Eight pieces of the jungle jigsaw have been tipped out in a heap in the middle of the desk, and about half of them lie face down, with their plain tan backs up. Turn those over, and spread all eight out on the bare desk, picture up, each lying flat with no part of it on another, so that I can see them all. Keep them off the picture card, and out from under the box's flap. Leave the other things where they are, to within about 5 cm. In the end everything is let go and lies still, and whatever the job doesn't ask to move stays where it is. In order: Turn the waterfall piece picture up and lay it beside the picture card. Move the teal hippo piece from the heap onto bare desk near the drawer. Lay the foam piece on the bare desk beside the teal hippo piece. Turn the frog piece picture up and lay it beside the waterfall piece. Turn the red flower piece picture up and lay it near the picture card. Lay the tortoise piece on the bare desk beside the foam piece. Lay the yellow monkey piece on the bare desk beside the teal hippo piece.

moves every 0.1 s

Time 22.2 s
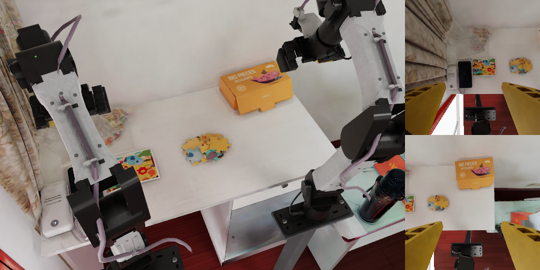C550 R562637425485589543595501532094 L430639380485589542594500533094

R494505499499498500500
R488510499498496500500
R473524497495491499500
R461534497493487498500
R452543495491485497500
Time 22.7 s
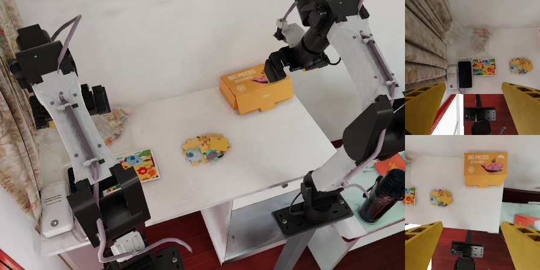C550 R552645424481592535590502544094 L430639380485589542594500533094

R450548496490485496500
R449550496490486495500
R449550496490487494500
R448550495490488494500
R448551495491488493500
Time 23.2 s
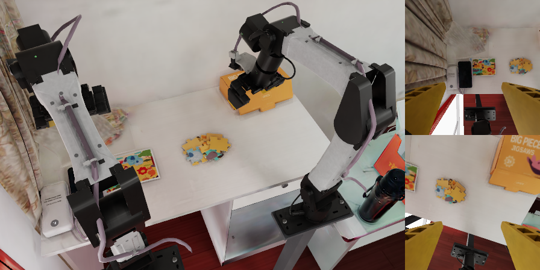C550 R529667421482597516577504563094 L430639380485589542594500533094

R440538503496489495500
R432525511500490498500
R433525511501492498500
R436531508500493497500
R464548492494495491500
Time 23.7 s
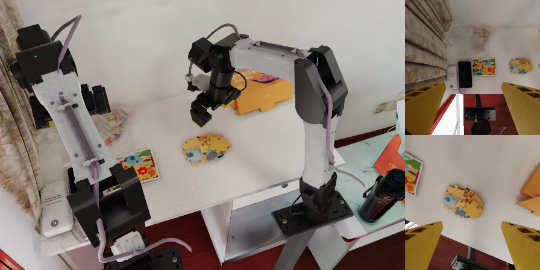C550 R505685421489599506566503575094 L430639380485589542594500533094

R487561482491497486500
R501544485493499489500
R505528490496500493500
R502511497
R499505500
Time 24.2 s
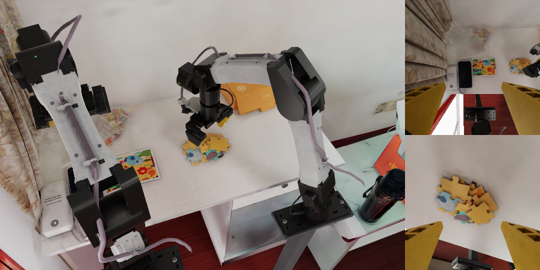C550 R504699416500600497565502576094 L430639380485589542594500533094

R499503500
R499503500
R499503500
R499503500
R498502500
R498502500
R499502500
R499502500
R499502500
R499502500
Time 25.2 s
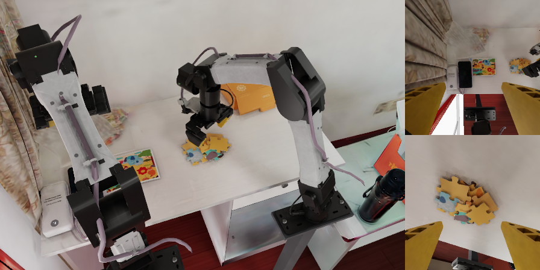C550 R504699416500600497565502576094 L430639380485589542594500533094

R499502500
hold
hold
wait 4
R502488503502490506494
R504476507503480512494
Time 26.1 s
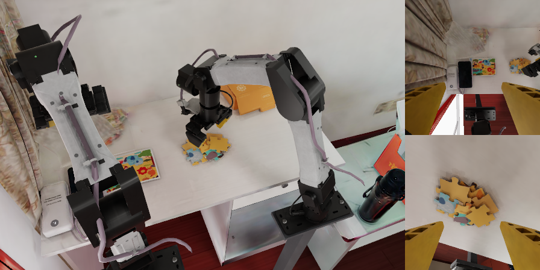C550 R504700416500600498564501577091 L430639380485589542594500533094

R509478507504466514489
R511481509506456516489
R513494504507453514494
R513505499506453511500
R510506497504464508500
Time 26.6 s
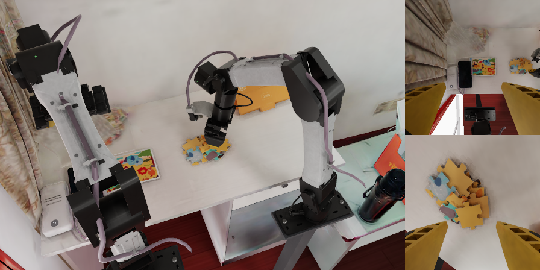C550 R510702418487599500520503598078 L430639380485589542594500533094

R505504498504475507500
R501511496501487503500
R501520492498496497500
R500516493498500497500
R500513495498501497500
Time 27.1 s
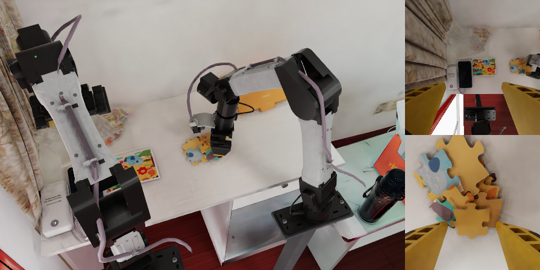C550 R512710416489599497507503600078 L430639380485589542594500533094

R500504498
R499499501
R499498501
R498498501
R498498501
R498498501
R498498501
R498498501
R498498501
R498498501
R498498500
R498498500
R498498501
R498498501
R498498500
R498498500
R498498501
R498498501
R498498501
R498498500
R498498501
R498498501
R498498501
R498498501
R498498500
R498498500
R498498500
R498498501500499501475
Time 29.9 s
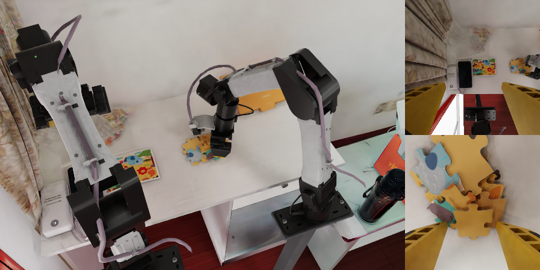C550 R512711416490599497508504600071 L430639380485589542594500533094

R498498501500499501475
R498498501500499501488
R498498501500500501494
R499498501500500501494
R499498501500500501494
R499498501500500501504
R499498501
R499498501
R499498501
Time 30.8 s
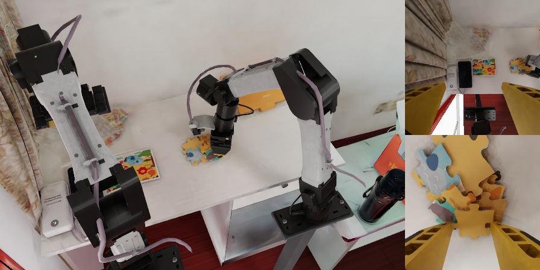C550 R512711415490599497508504600059 L430639380485589542594500533094

R499498501
R499498501
R499498502
R500498502
R500498502
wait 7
R486470505503497508500
R472439510507494517500
R474426512507496523500
R483426511506499526500
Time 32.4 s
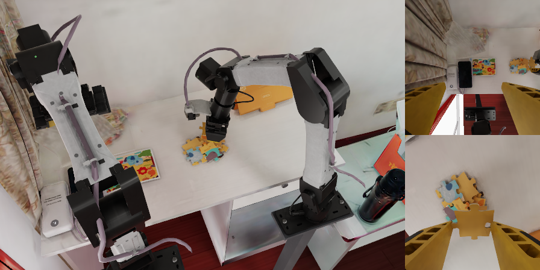C550 R505695419474596502504499600059 L430639380485589542594500533094

R495449497501499530500 L525480499517499491500
R500468486498497533500 L551460499534498483500
R499474477499493537500 L573461506545503471500
R496475473501489539500 L584472512547510462500
R494474474504486539500 L587501520536522454500
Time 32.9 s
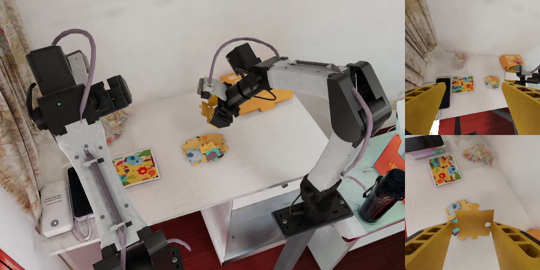C550 R503678419431571510503489599059 L447629384502558582592468520094

R496476472505483537500 L585520524525531450500
R498481470506480535500 L580535525513538449500
R499484469508477533500 L576545523504543451500
R500495468507475529500 L574545515500550458500
R501505468506473526500 L572542505498555464500
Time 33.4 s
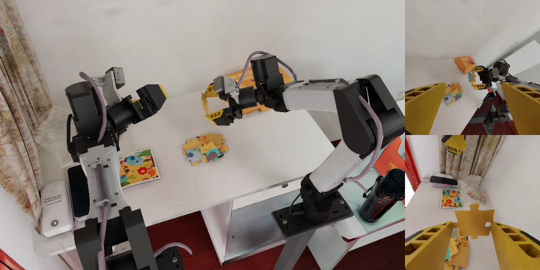C550 R501667415404528501490465593059 L473643401563517576561430465094

R503507468508470524500 L562532508501556477500
R506507467511468522500 L552526513502556487500
R503494476520468521500 L540553513500538494500
R500486486526469520500 L531574511498520498500
R497508490516481512500 L523566504496508499500
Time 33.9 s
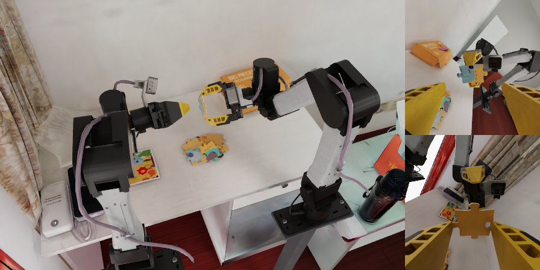C550 R500663410405503469476431568059 L489665409593501536526429435094

R496532490504493505500 L517549502496503499500
R497541491493499498500 L510520501
R497540492485502494500 L506508501
R498522495490502495500 L504502500
R499515496492502496500 L504502500
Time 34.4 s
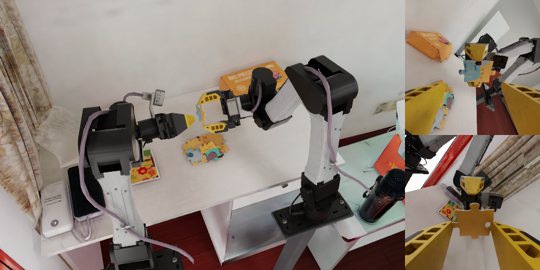C550 R499671409407500465476427563059 L492673409594501535525428435094

R500512496493502496500 L504502500
R500510496495502497500 L504502499
R500510496496502498500 L504502499
R500508496497502498500 L504502499
R500509496496502498500 L504503499
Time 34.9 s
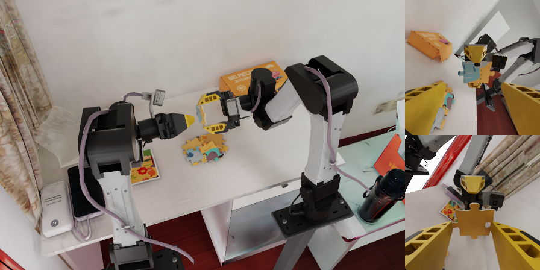C550 R499671409407501464475428565059 L492673409594501535525428435094

R500509496495502498500 L504502499
R500508496496502498500 L503502500
R500511496493502497500 L502502500
R500512496493502497500 L502502500
R500512496494502497500 L502502500
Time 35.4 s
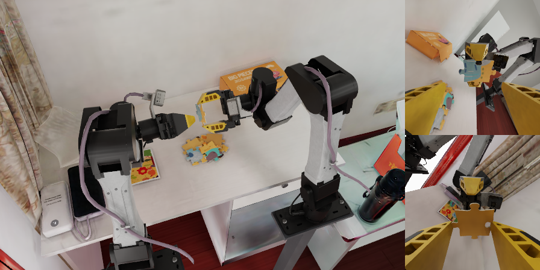C550 R499670409407500465476426563059 L492673409594501535525428435094

R500513496493502496500 L503502500
R500513496493502496500 L503502500
R500511496495502497500 L502502500
R500509496496502498500
R500509496496502498500
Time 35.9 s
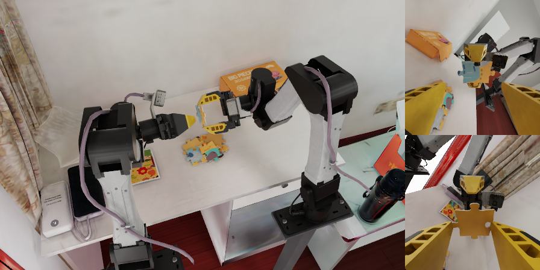C550 R499671409407501464475428565059 L492673409594501535525428435094

R500509496496502498500
R500510496495502498500
R500510496495502498500
R500512496493502497500
R500513496492502496500
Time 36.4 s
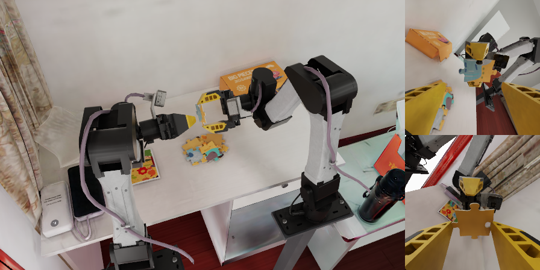C550 R499671409407500465476426563059 L493674409594501534525428436094

R500513496493502496500
R500512496493502496500
R500510496496502498500
R500508496497502498500
R500509496496502498500
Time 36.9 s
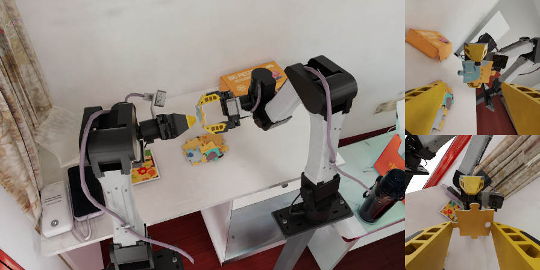C550 R499672409407501464475428565059 L493674409594501534525428436094

R500513493494503497500
R501517489493503496500
R501518490492503495500
R500514493493502496500
R500505499498502499500
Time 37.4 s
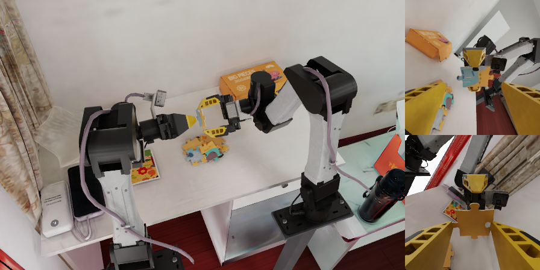C550 R499674408406501465474431567059 L493674409594501534525428436094

R499500502500502500500
hold
R499501502
R499501502
R499501502
R499502502
R499502502
R499501501
R499501501
R499501501
R499502501
hold
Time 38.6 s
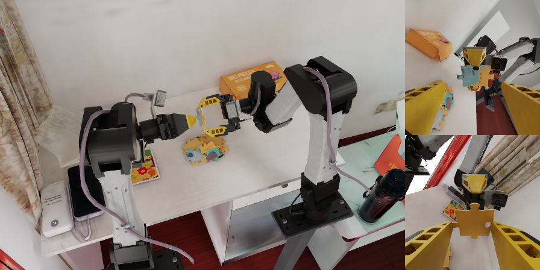C550 R499673408406501466475430567059 L493674409594501534525428436094

hold
hold
hold
hold
hold
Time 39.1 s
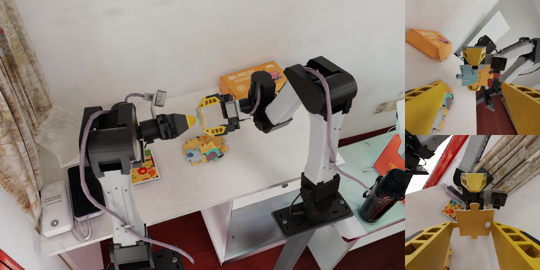C550 R499673409406501467475430567059 L493674409594501534525428436094

hold
R500501498
R500501498
R501501498 L502477507504500501500
R501501498 L504455513509501501500
